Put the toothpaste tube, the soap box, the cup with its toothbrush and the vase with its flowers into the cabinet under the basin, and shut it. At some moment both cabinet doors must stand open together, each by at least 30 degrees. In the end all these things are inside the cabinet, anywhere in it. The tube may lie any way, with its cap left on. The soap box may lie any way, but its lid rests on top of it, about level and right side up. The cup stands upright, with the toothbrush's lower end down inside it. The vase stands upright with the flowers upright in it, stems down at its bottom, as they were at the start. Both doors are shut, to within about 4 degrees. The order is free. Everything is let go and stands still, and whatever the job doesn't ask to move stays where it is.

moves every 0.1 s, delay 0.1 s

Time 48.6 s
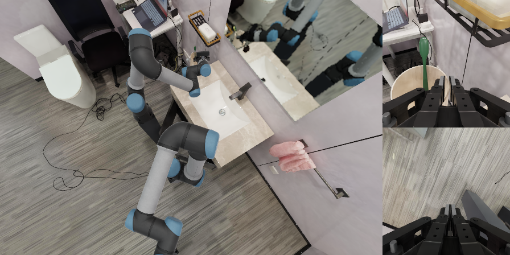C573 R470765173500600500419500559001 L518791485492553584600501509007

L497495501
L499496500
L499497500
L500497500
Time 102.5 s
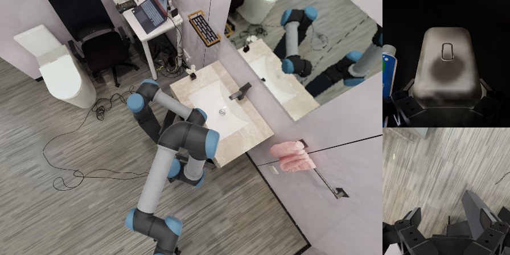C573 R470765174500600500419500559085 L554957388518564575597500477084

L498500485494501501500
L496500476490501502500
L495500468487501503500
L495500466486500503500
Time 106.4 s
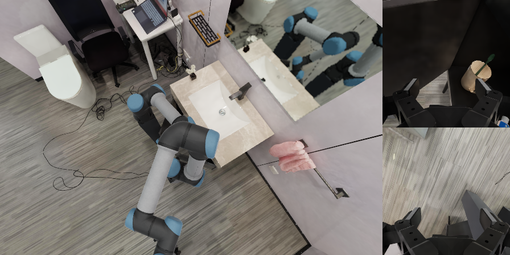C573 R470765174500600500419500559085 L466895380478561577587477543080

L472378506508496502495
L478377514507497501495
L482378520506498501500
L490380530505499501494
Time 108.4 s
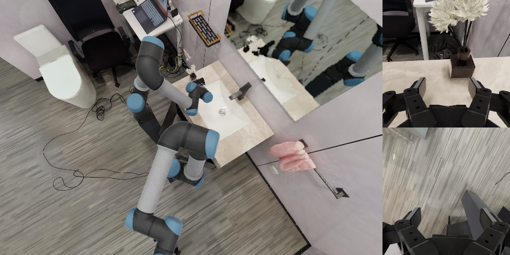C573 R470765174500600500419500559085 L505818443466556576591498542062

L511503517
L505503510
L502502506
L500502504
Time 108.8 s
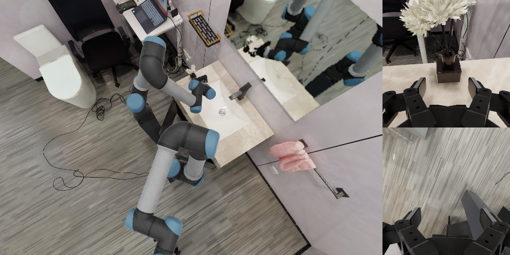C573 R470765174500600500419500559085 L509818448466556575591500541062

L500502503
L499502502
L499502501
hold
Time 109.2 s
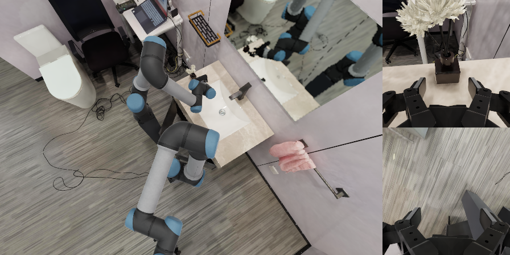C573 R470765174500600500419500559085 L509819449466556575591500541062

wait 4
L498502505500497500500
L496505510500495500500
L494508515500494500500
L493511518500494500500
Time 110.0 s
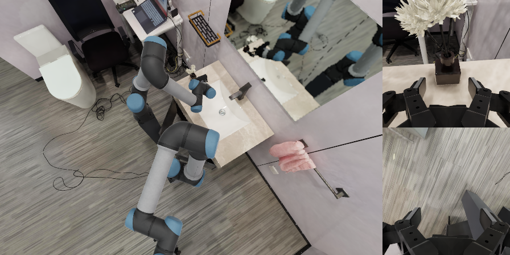C573 R470765174500600500419500559085 L509819450464556575590500543062

L492512519500495500500
L492513520500497499500
L492514519
L491514519
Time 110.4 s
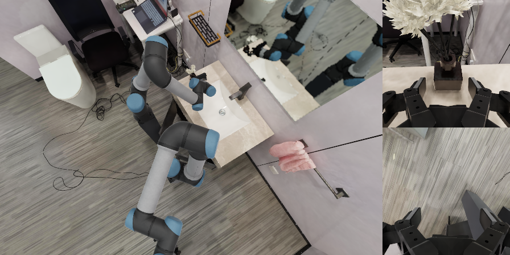C573 R470765174500600500419500559085 L507822454461556573588500547062

L491513517
L491512516
L493509512500500501462
L495506508500500501462
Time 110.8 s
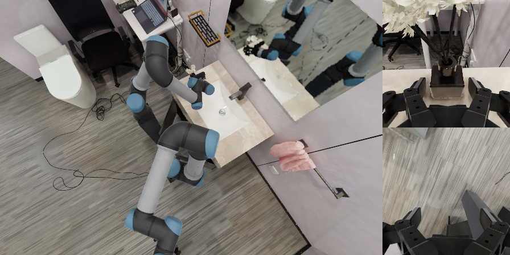C573 R470765174500600500419500559085 L505825459461556573588499547062

L497503505500500501462
L499502502
L499501501500500500477
L499501501500500500480
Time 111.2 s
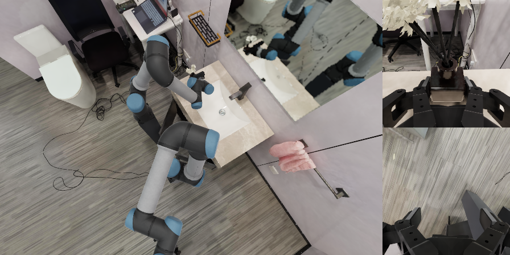C573 R470765174500600500419500559085 L504826460461556573588500547044

L500501500500500500480
L499501500500500500480
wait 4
L499494498
L498488498
L492480495
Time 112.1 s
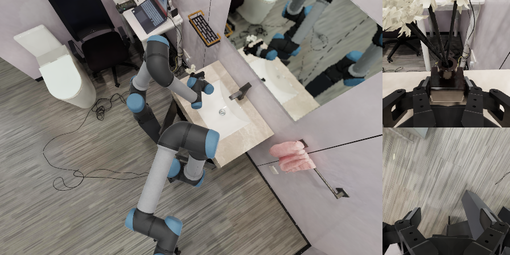C573 R470765174500600500419500559085 L504826461461556574588499547044

L487473491
L479470486
L474469482
L474473482
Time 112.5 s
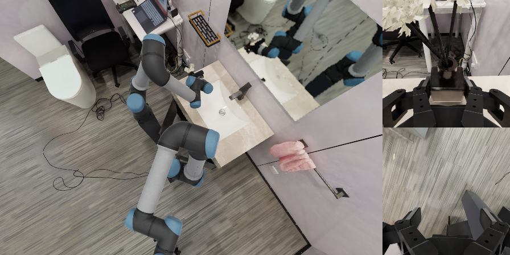C573 R470765174500600500419500559085 L501821459461555573588500547044

L477478483
L484484488
L490490491
L495493494
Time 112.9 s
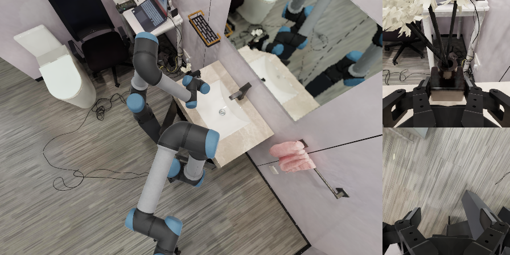C573 R470765174500600500419500559085 L495816456461555573588500547044

L498496496
L500497497
L501498498
L501498498
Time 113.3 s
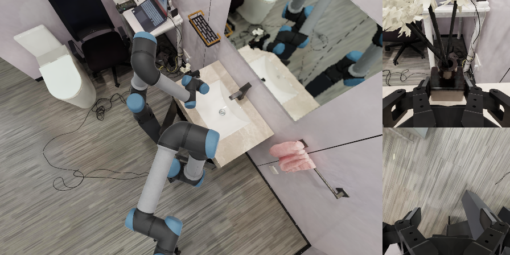C573 R470765174500600500419500559085 L494815455461555573588500547044

L501498499
hold
hold
hold
